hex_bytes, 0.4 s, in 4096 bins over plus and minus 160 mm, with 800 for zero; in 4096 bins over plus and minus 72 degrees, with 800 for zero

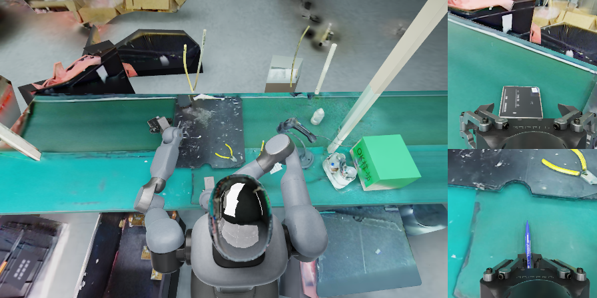R -86 1212 432, -5 89 46, 99 -1 11, 9. L -424 1179 849, -49 55 68, 81 -1 59, 102. Camera 1230, -2 87 49, 100 2 0

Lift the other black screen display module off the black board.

C6F84880E7F6805833FFF7D67CEA4D7E97FE809000
